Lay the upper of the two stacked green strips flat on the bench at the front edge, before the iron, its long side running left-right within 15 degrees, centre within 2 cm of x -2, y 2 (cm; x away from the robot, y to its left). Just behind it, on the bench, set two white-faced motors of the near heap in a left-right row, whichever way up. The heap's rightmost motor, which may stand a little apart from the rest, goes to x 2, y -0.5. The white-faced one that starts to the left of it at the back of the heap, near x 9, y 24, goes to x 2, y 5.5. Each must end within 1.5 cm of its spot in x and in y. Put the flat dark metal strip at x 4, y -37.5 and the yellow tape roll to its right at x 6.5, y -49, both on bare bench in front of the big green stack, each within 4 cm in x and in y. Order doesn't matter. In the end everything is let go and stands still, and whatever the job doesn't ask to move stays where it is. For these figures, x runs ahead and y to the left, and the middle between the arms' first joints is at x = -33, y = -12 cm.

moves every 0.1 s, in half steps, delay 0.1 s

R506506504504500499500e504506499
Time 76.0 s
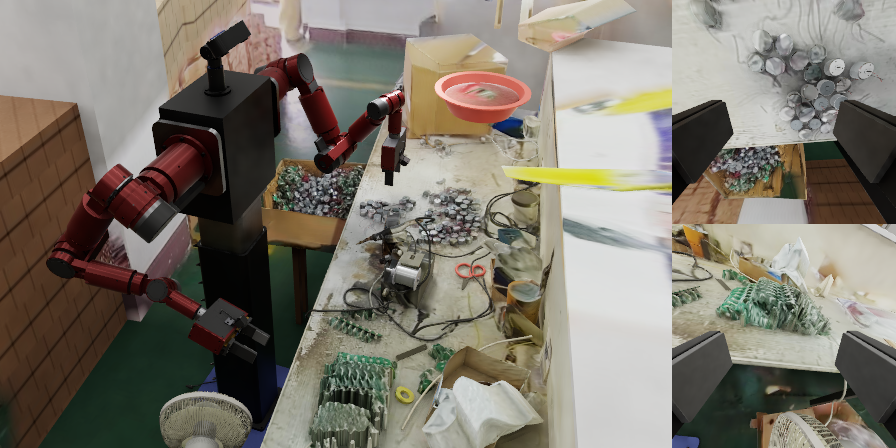C534 R454789539587535466475472407078e330760588 L547790739501600503467503406078e506769756

R526520518513502500500e519520495
R551534539523504500500e540540492
R576542561531504497500e559554487
R595546578533502498500e578562482
R607542595534502500500e596566477
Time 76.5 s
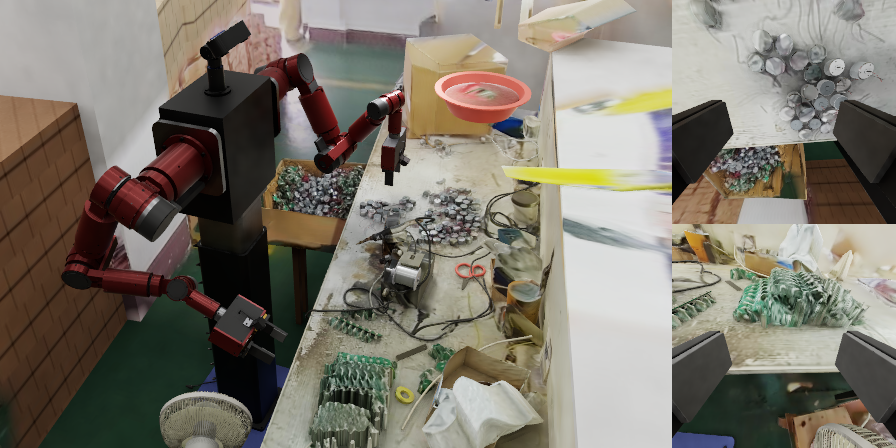C534 R467798550586542471472492404078e340769585 L547790739501600503467503406078e506769756

R613532603533502503500e610562474
R613520603525500504500e622556472
R609508598517502505500e630544471
R599498583508504505500e633530472
R588486564501506502500e626516472
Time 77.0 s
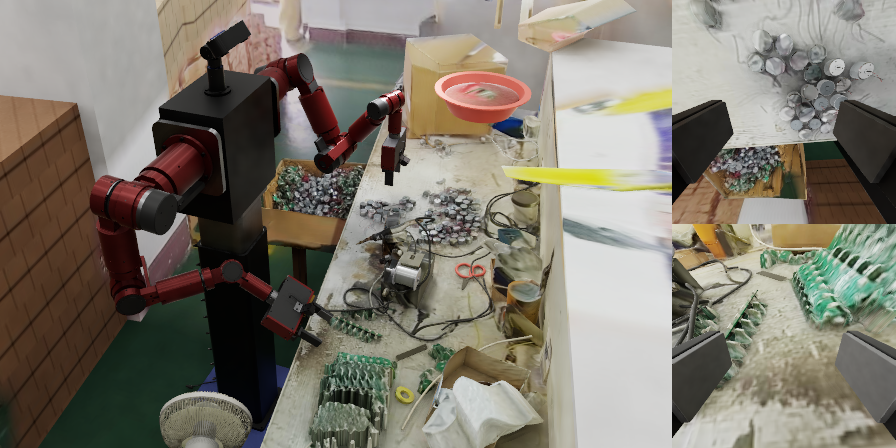C534 R494807576582553480468514406078e370783579 L547790739501600503467503406078e506769756

R574478543493510498500e616504474
R560470525490512497500e603496479
R548468510490510495500e586490483
R535472502490508495500e561490486
R521482499494506496500e536492493
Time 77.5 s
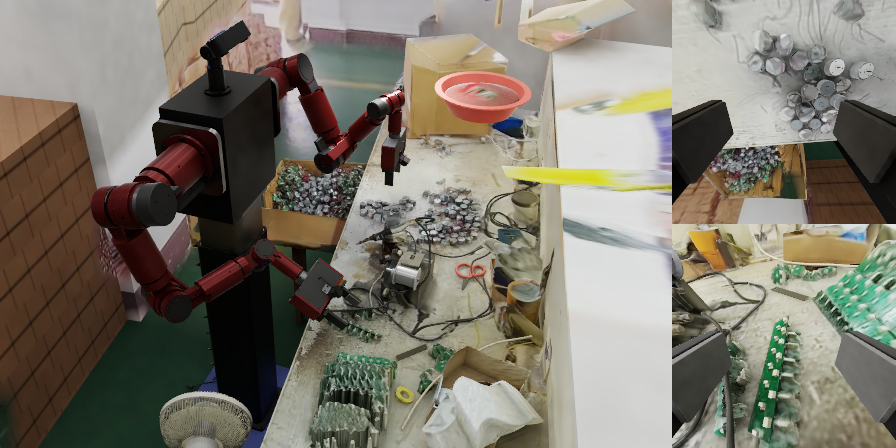C534 R510802584580551468458509410078e397784573 L547790739501600503467503406078e506769756

R509492501e514496497
hold
hold
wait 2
R507504495498504505500e515496507
R519514487492510520500e550488526
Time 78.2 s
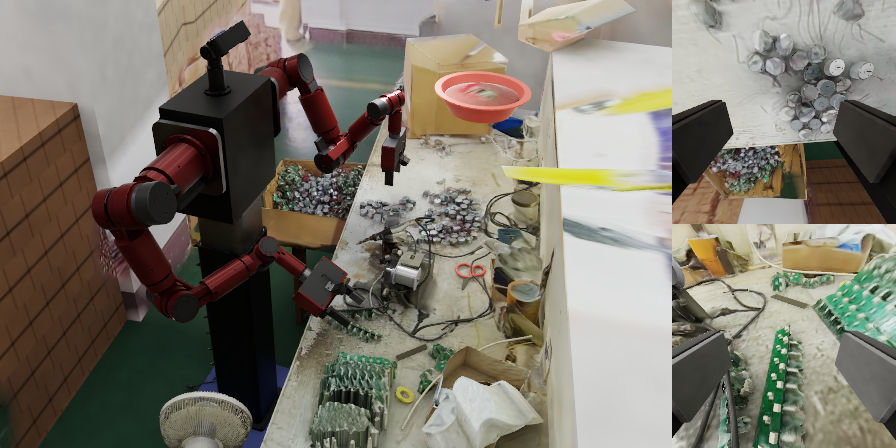C534 R512801584579550465456507410078e403782573 L547790739501600503467503406078e506769756

R526518490490516536500e585472545
R523510504491516544500e603456560
R512494521491510546500e598446562
R500486530492506541500e580446556
R499484526495502527500e550462537
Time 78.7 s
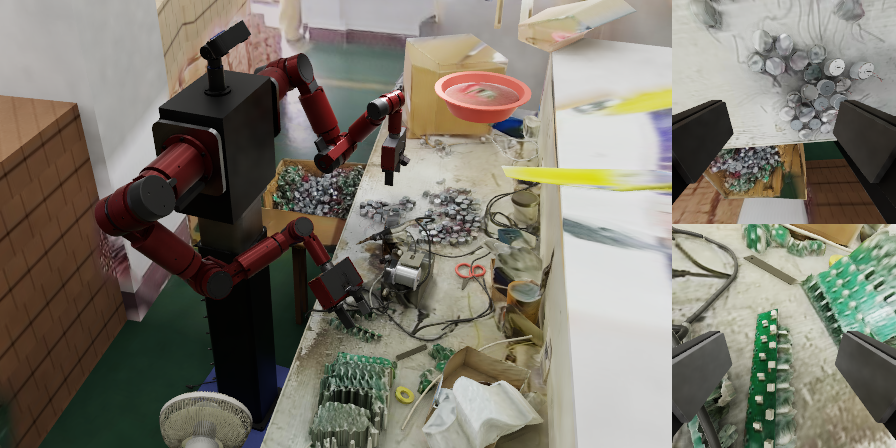C534 R514805583549572451448479417078e422774584 L547790739501600503467503406078e506769756

R501490515499500509500e519484516
R501496504
hold
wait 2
R500506500500500500494
R500510500500500500494
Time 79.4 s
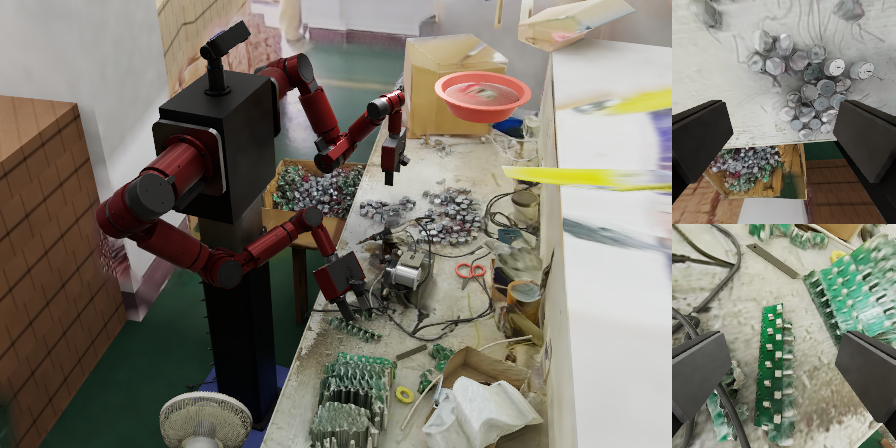C534 R514804586543575450449474418076e428770589 L547790739501600503467503406078e506769756

R500510500500500500488
R500510500500500500488
R499512498500500500488
R499512498500500500488
R499512498501500502488e507498489
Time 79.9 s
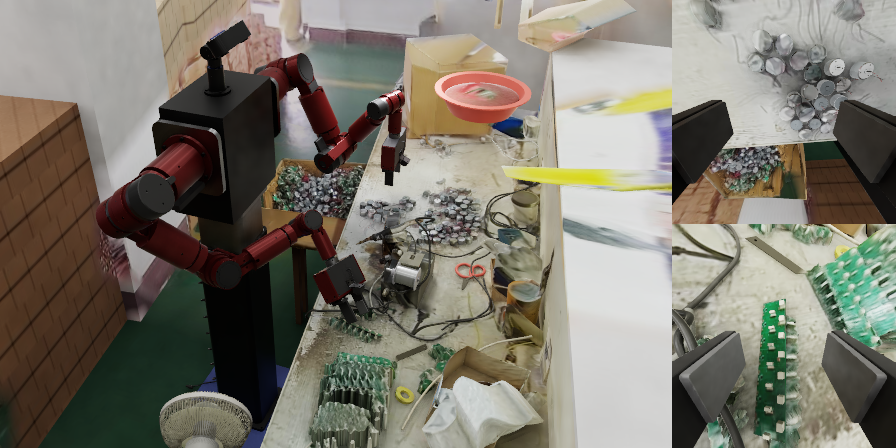C534 R514807586544575450449474418056e427770588 L547790739501600503467503406078e506769756

R500510500501500502488e508498488
R501506497497500499488
R499510498498500501488
R500512500500500500492
R500510500
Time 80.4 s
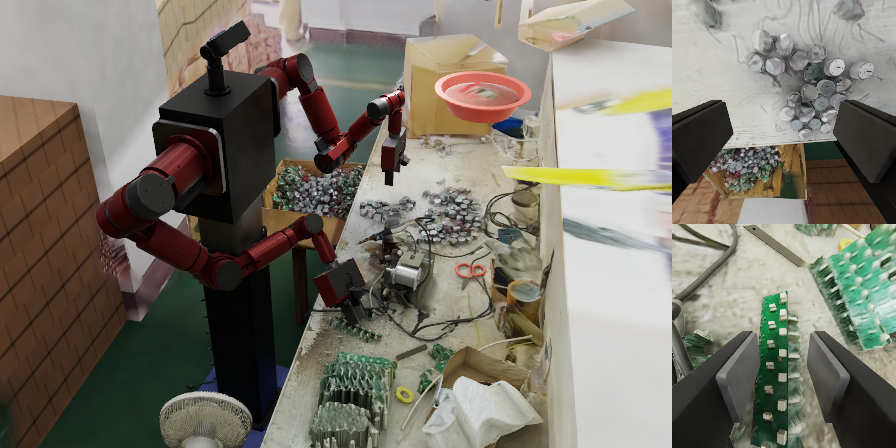C534 R514810586543575450449474418034e428770587 L547790739501600503467503406078e506769756

R499512498
R500512500
R500512500
R500510500
R498510501e505496492
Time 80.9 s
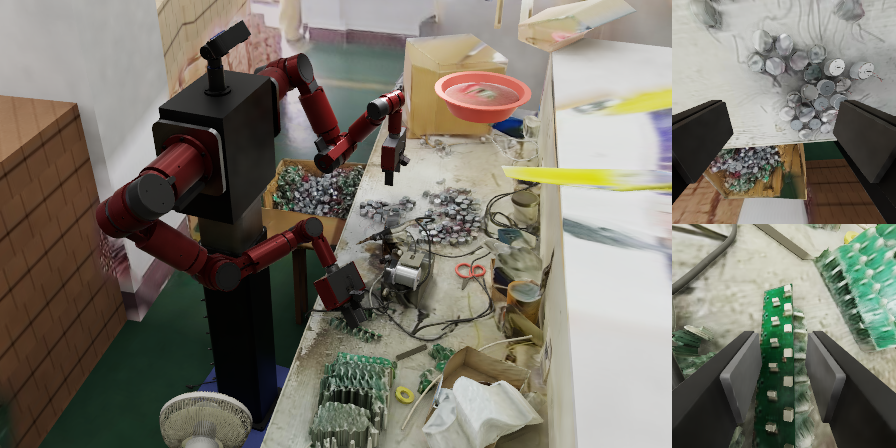C534 R515812586543575450449474418032e427771587 L547790739501600503467503406078e506769756

R498510501e507496491
R501502497498500501494
R501500497500502500494
R502498499500500500488
R500500500500500500488
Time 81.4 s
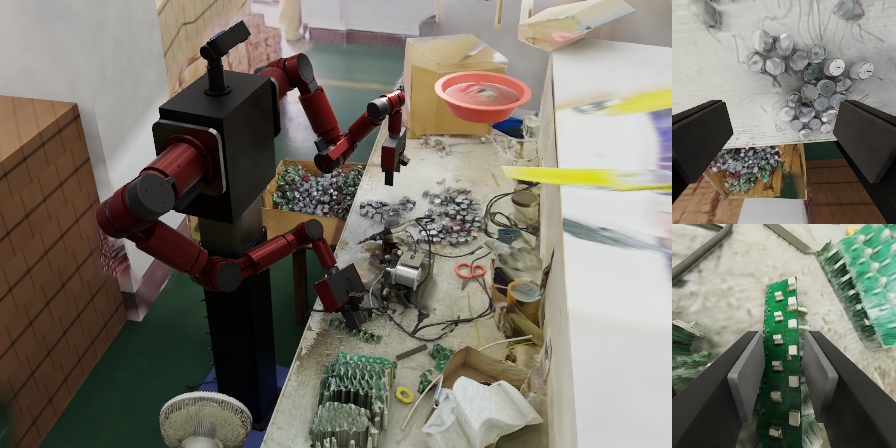C534 R514814586543575449449474418025e428770586 L547790739501600503467503406078e506769756

R500500500500500500488
R500500500500500500490
R498502501501500502491
R498502501501500502494
R500500500500500500494
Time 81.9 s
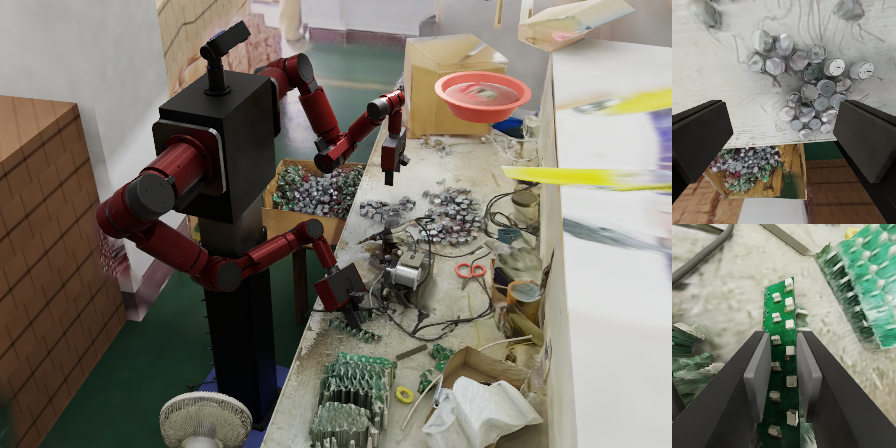C534 R515814585543575449449474418018e428770586 L547790739501600503467503406078e506769756

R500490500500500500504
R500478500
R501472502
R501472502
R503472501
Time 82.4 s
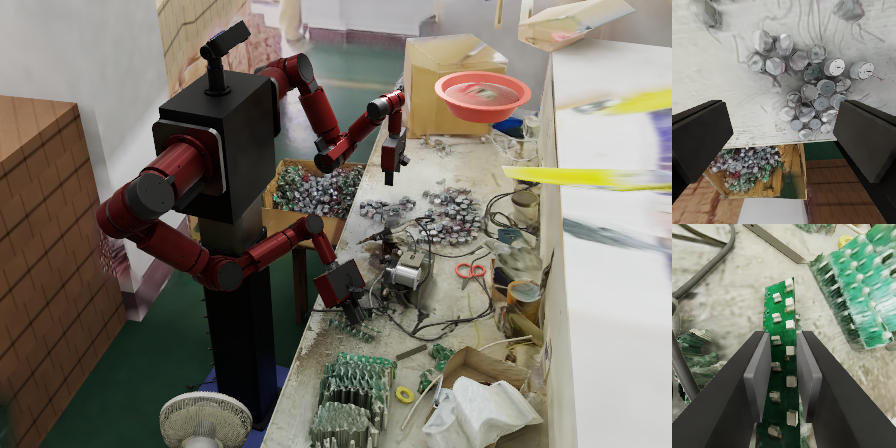C534 R514809585542575449449473418018e429770586 L547790739501600503467503406078e506769756

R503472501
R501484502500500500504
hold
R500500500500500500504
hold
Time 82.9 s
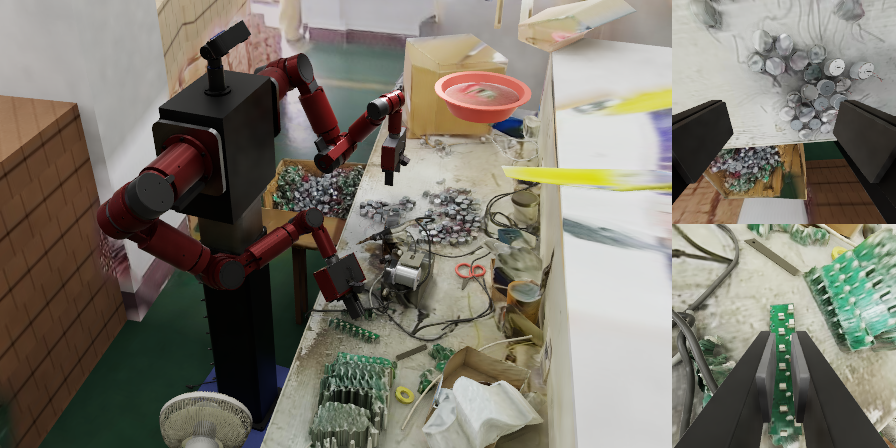C534 R514805586542575449449474418009e430769586 L547790739501600503467503406078e506769756

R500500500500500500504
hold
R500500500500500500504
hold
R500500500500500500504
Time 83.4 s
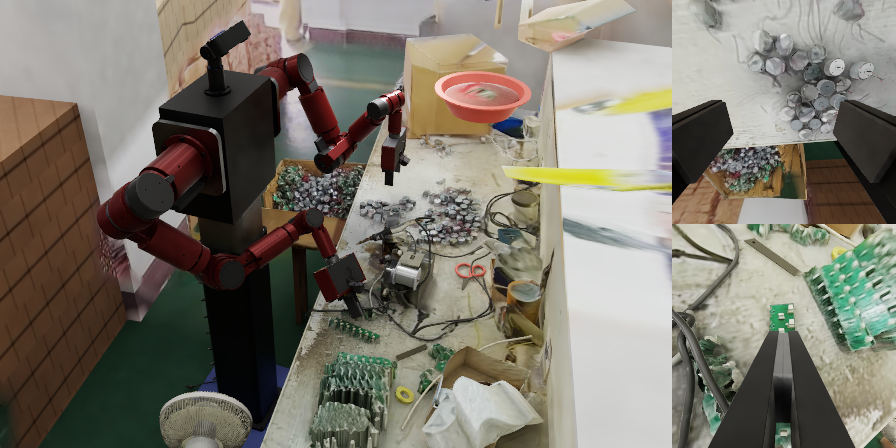C534 R514805586542575449449474418000e430769586 L547790739501600503467503406078e506769756

hold
R500500500500500500540
R500500500500500500540
R500500500500500500529
R500500500500500500509
hold
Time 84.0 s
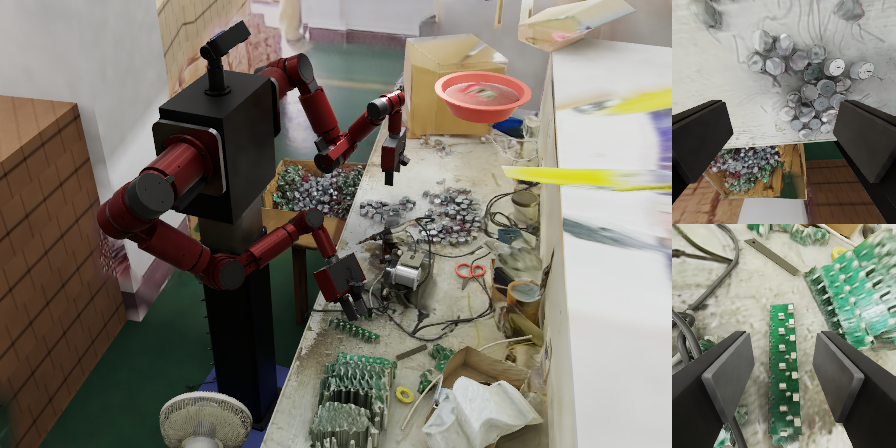C534 R514805586542575449449474418044e430769586 L547790739501600503467503406078e506769756

hold
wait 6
R500504494497500503494
R500506487496500508494
R500504489498500507488
R501504491498500505488
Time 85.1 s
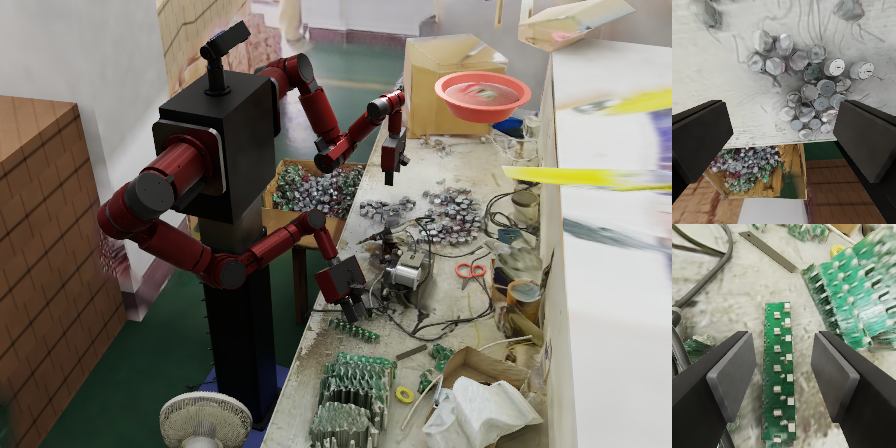C534 R514806584540576448450471419037e431768586 L547790739501600503467503406078e506769756

R500504489496500506488
R500504489496500506488
R500502496497500503493
R499504498497500503500
R499508496498498505500
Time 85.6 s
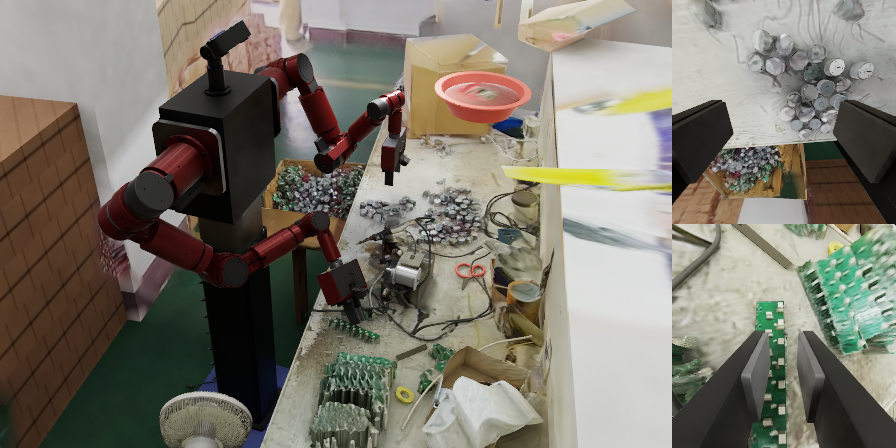C534 R514807582536576445451466420019e432767586 L547790739501600503467503406078e506769756

R500506496e509494490
R500506496499500503500e510492492
R502504495497500503500
hold
R500502500
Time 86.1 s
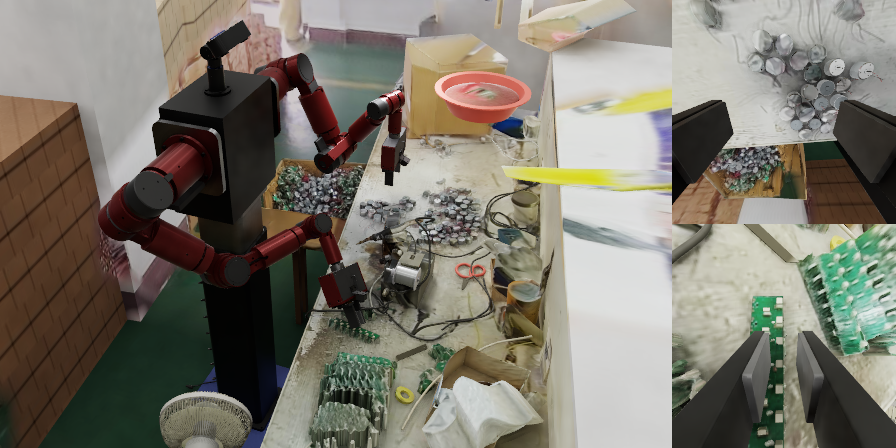C534 R514809581534576445453463420019e434766585 L547790739501600503467503406078e506769756

R500504500499500503500
R500504500
R500502500499500503500
R500504500
R501504502497500503500
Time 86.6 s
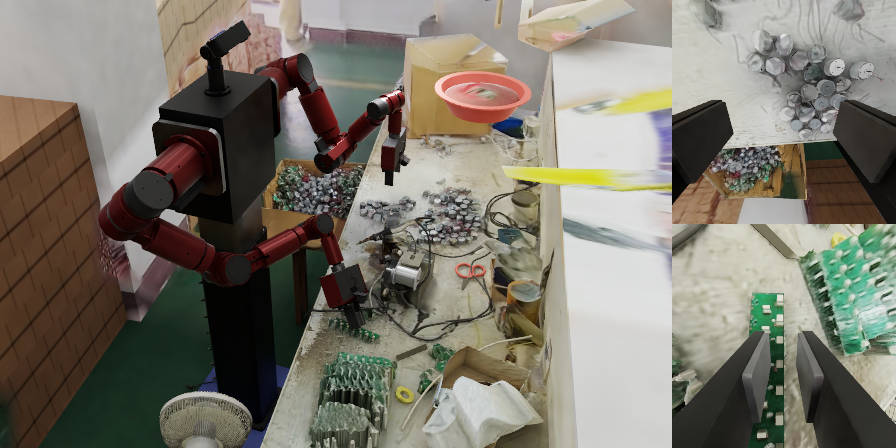C534 R514810581532576444454461420019e434765585 L547790739501600503467503406078e506769756

R500504500
R500504500e508494493
Re507494491
R503500497
R502504499
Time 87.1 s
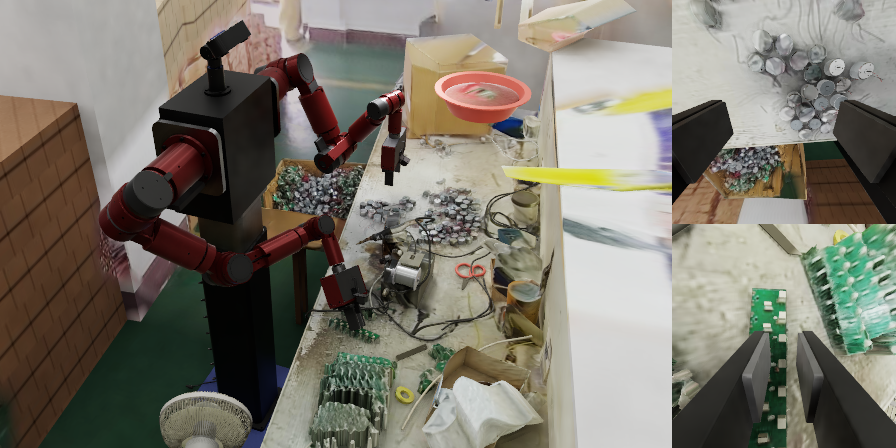C534 R514811581531576443454459421019e435764585 L547790739501600503467503406078e506769756

R500504500
hold
R500502500501500502494
R500502500501500502494
R500500500498500501492
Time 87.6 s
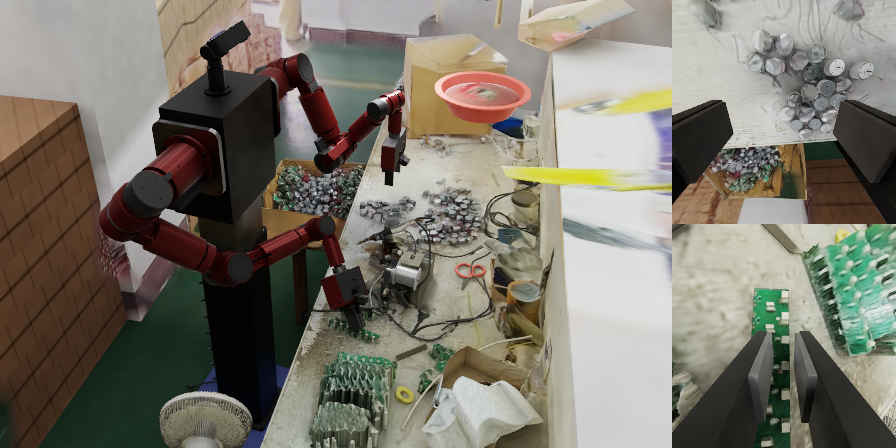C534 R514812581531576443454459421015e436764585 L547790739501600503467503406078e506769756

R500500500498500501492
R500500500500500500495
hold
hold
hold
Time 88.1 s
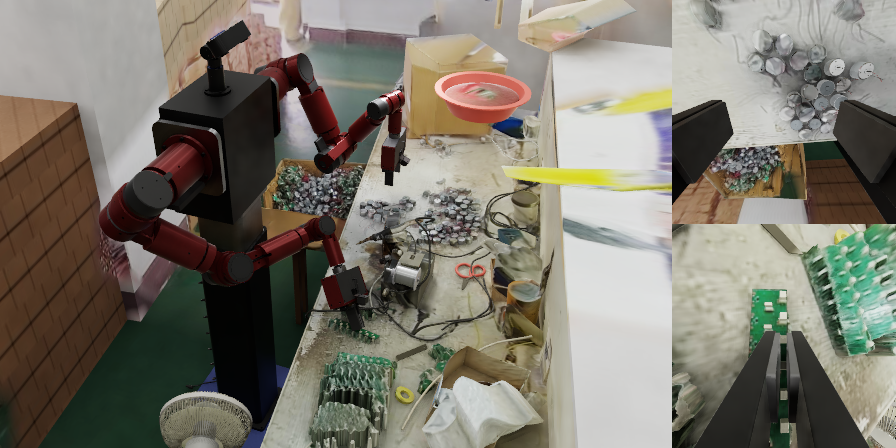C534 R514812581531576443454459421004e436764585 L547790739501600503467503406078e506769756

hold
R500500500500500500504
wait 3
R500488500
R500478500
R501474502
R501472502
R503484501
R503496501
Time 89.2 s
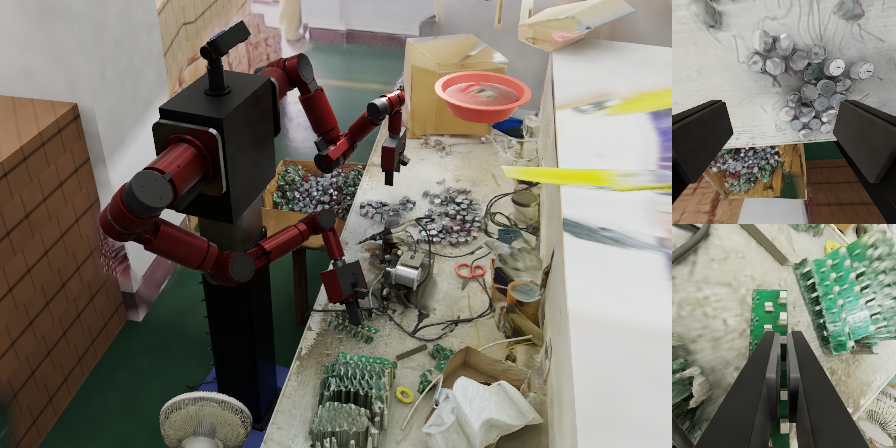C534 R514806581531576442454459421004e437763585 L547790739501600503467503406078e506769756

hold
hold
R502500499502496499500e498502494
R509500501503490497500e496508482
R516500503504482494500e490514467
R519498506505472492500e483522453
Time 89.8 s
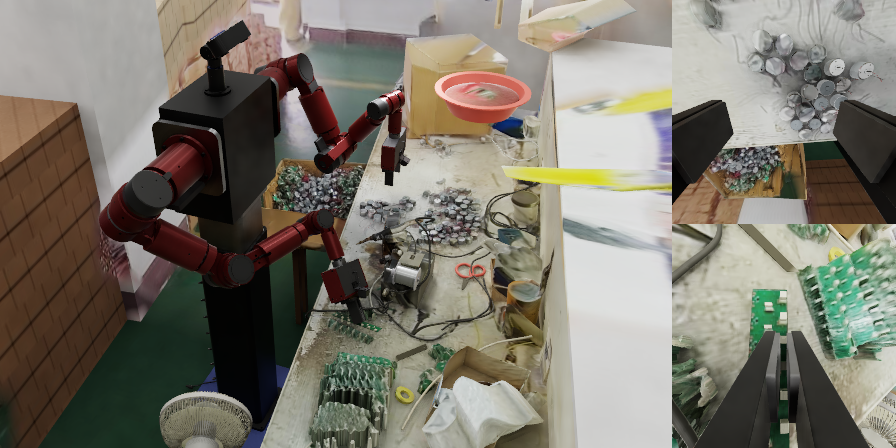C534 R516806582535576446458461418004e436764582 L547790739501600503467503406078e506769756

R516498509505464490500e475526443
R508496516505460490500e468526435
R496492523505458490500e464524432
R485490529505456490500e459522430
R474488533505456490500e457518435
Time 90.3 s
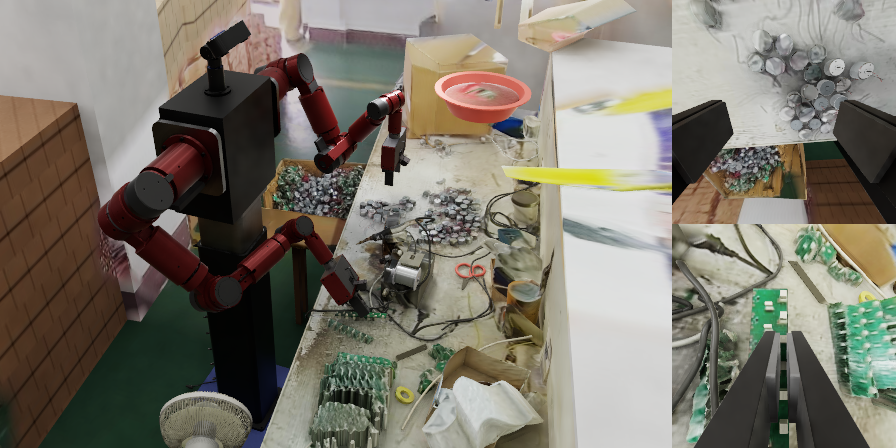C534 R518804588559574468488469406004e429770567 L547790739501600503467503406078e506769756

R466488534503460490500e459514441
R464490530502468495500e465510451
R468492523501476497500e472506465
R480494514501484497500e481504477
R491498503501494497500e490502489
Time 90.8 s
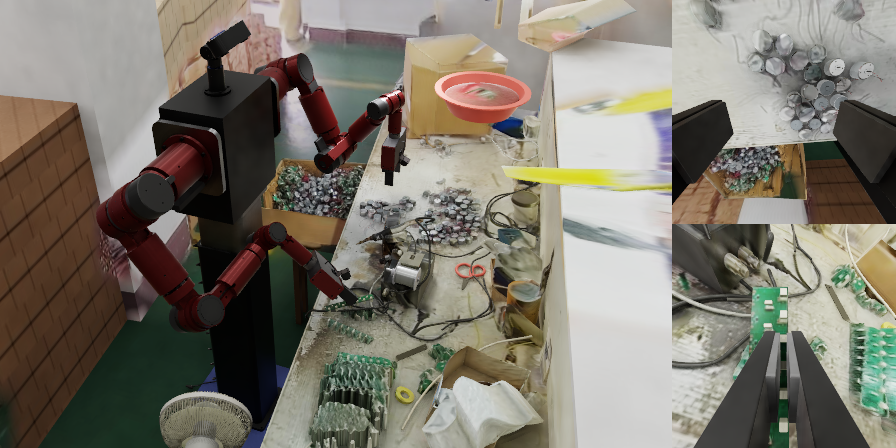C534 R511801596571570490516471405004e420773554 L547790739501600503467503406078e506769756

hold
hold
hold
hold
hold
hold
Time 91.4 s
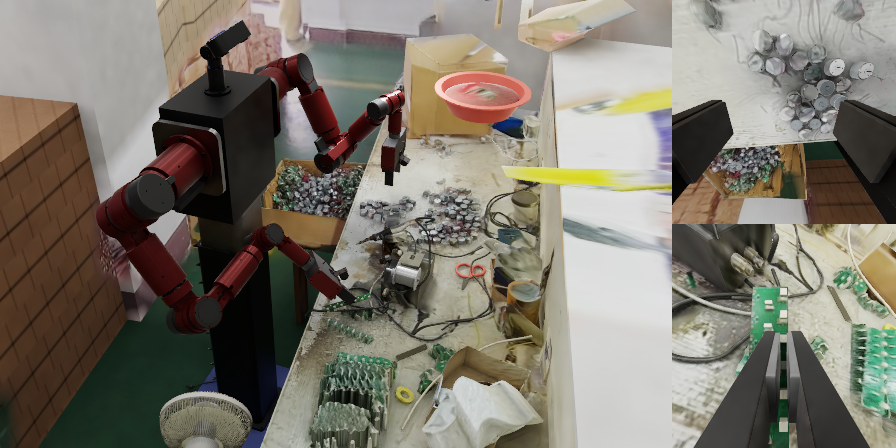C534 R510801597571570492517472406004e420773554 L547790739501600503467503406078e506769756

R505502526501492502500e511496507
R515510593500472504500e535486521
R521516667497448503500e564470540
R513518715495432504500e583454557
R498518725492428503500e590440571
R488516709489430500500e587428579
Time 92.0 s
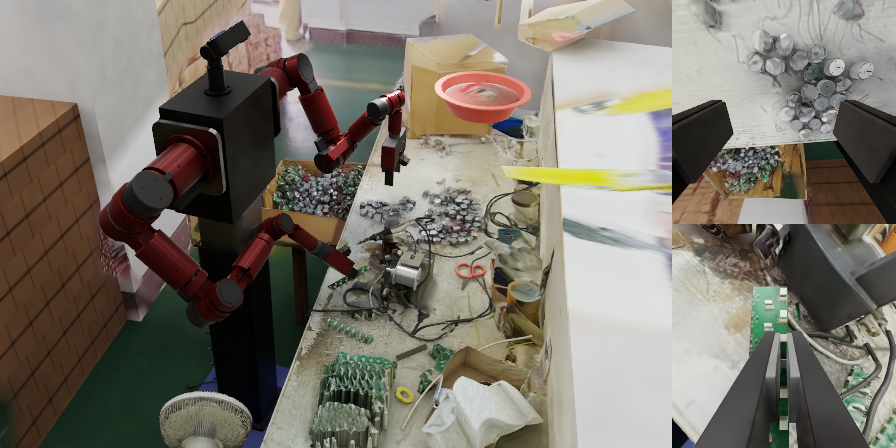C534 R512806636565573521557472422004e433766563 L547790739501600503467503406078e506769756

R482518675487438499500e572424580
R487512631488450496500e555430574
R494506588489464493500e536444557
R500502547492480495500e520466535
R502498516497492497500e507486514
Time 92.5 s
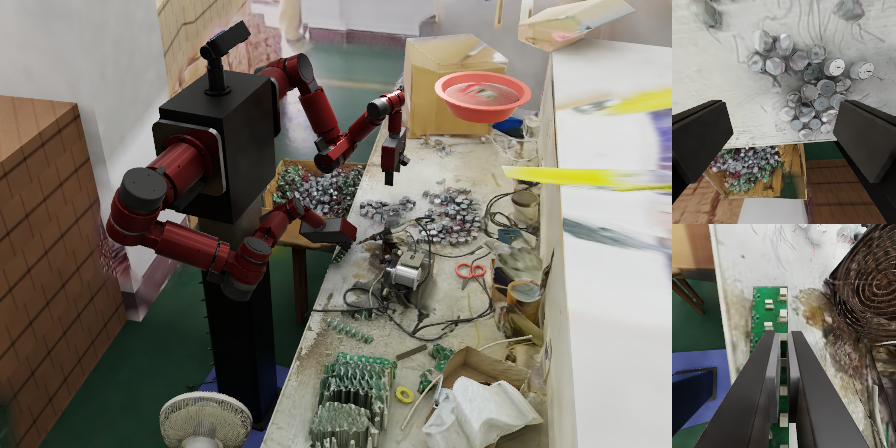C534 R508810674551576541585465460004e449749580 L547790739501600503467503406078e506769756

R500498504
hold
hold
hold
R500508500500500500490
R500514500
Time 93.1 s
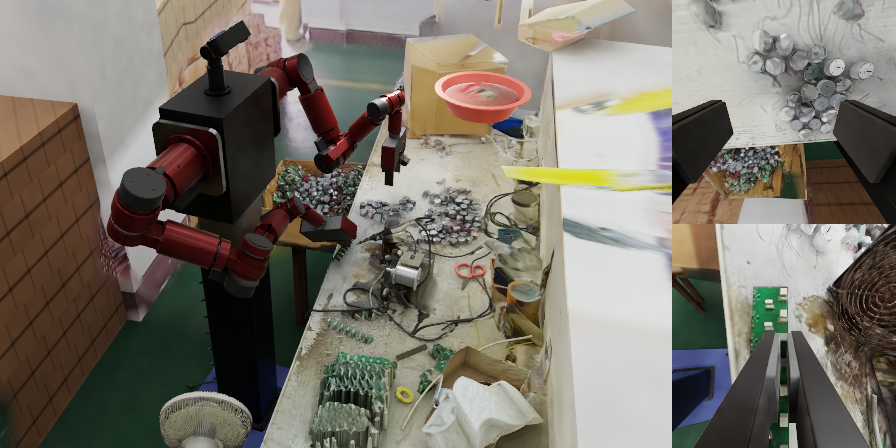C534 R508811675551575542585464462004e449748582 L547790739501600503467503406078e506769756

R499512498
R500508500
R500504500500502500526e505492502
R500502500500500500526e506490500
R502498499500498500512
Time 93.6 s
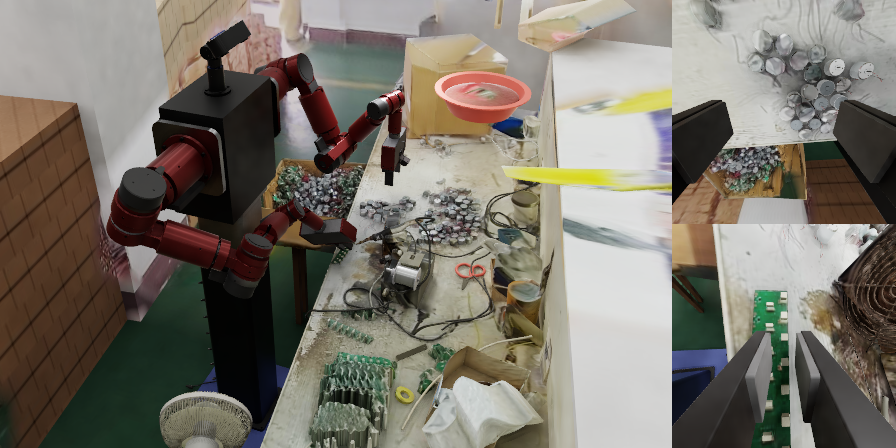C534 R508813675551575542585464461023e449748582 L547790739501600503467503406078e506769756

hold
hold
hold
R500488500
R500476500
R502472499
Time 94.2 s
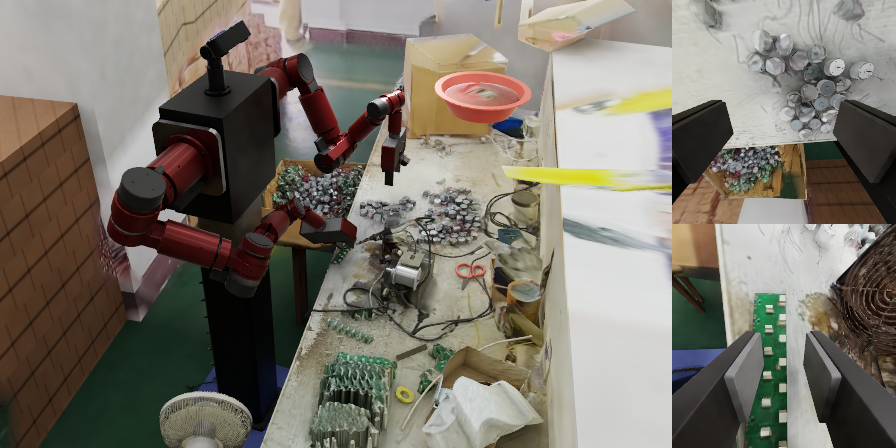C534 R508811675550575542585464462030e450747582 L547790739501600503467503406078e506769756

R502474499
R500472500
R500472500
R501472502
R501472502
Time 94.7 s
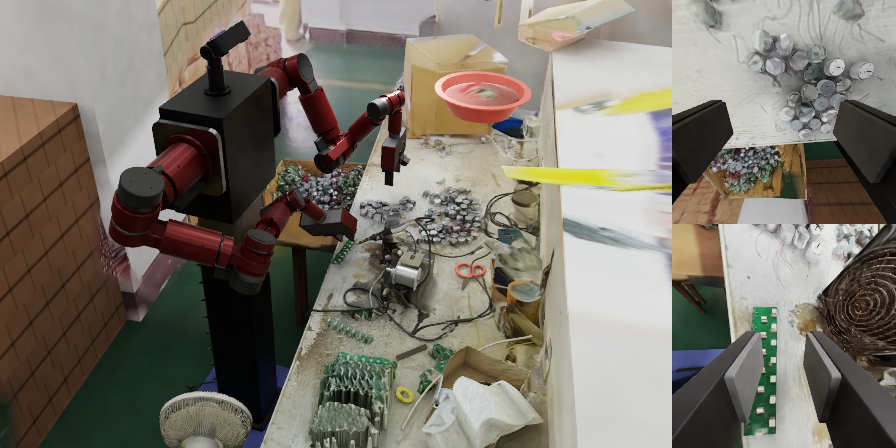C534 R508804675550575542585464462030e452743581 L547790739501600503467503406078e506769756

R500472500
R502472499e500500500
R502472499e499502503
R497474503
R499472503
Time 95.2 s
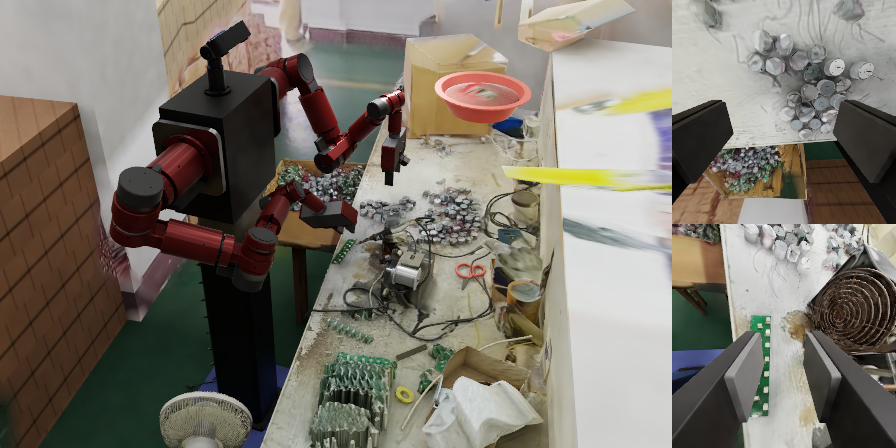C534 R508796674550575542585464462030e453742580 L547790739501600503467503406078e506769756

R501472502
R500472500
R500472500e500500504
R501484502e498506505
R499496503
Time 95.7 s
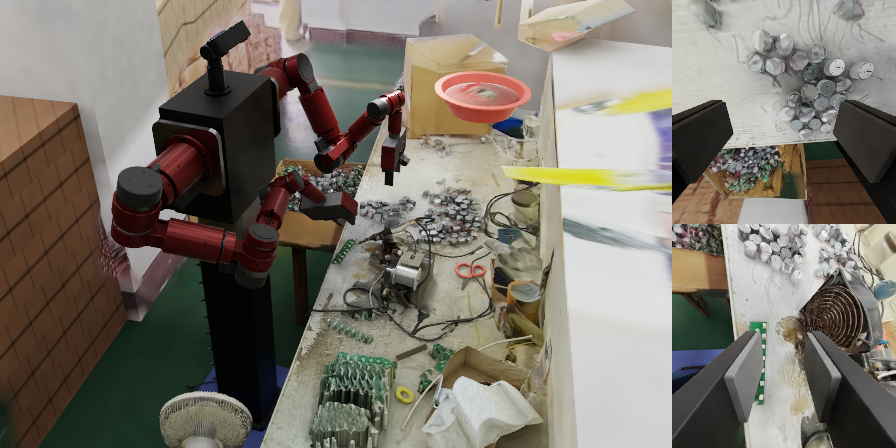C534 R508789675551575542585464462030e454740579 L547790739501600503467503406078e506769756

R500500500
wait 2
R505502485501504502500e501500491
R521504441503514508500e501502461
R536504389505526513500e498506426
R544504349508536516500e492506398
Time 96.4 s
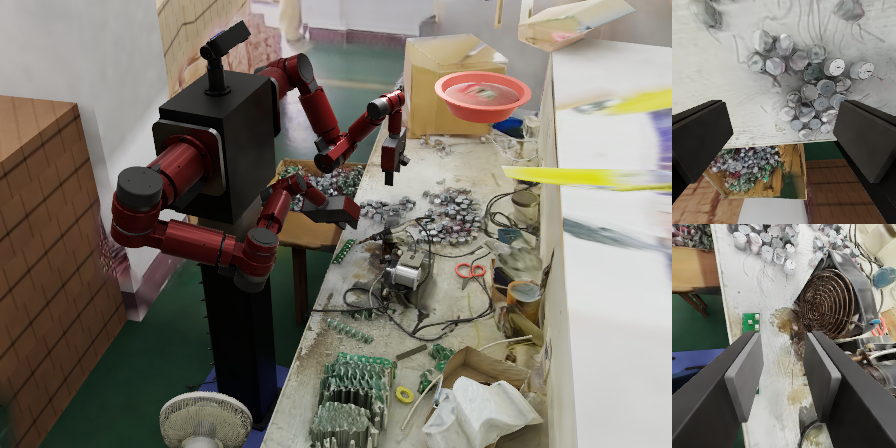C534 R511790666550577539584468455030e453740573 L547790739501600503467503406078e506769756

R542498326510540515500e482504383
R534492321509540514500e471502383
R522488336509536512500e467498393
R511486368507530508500e467496416
R504490419506518504500e477498449
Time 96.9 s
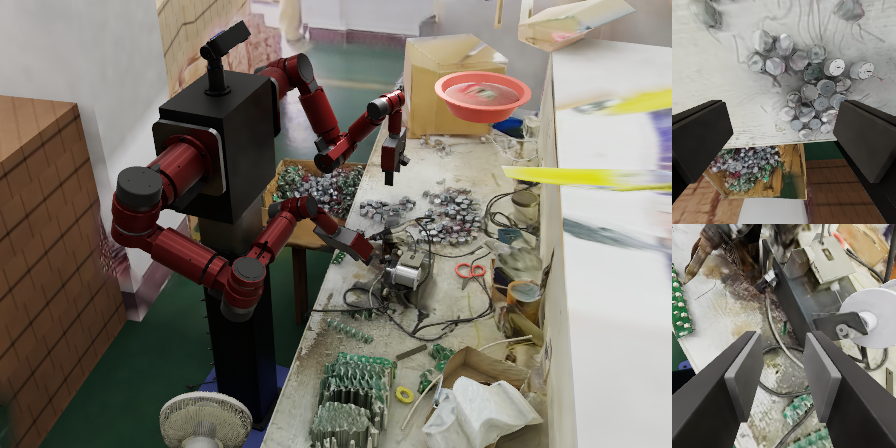C534 R519788623552581529566483427030e448741547 L547790739501600503467503406078e506769756

R502498470503506501500e490500480
R502500493
hold
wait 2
R506506493501502502500e499500498
R528522477505508502500e496502495
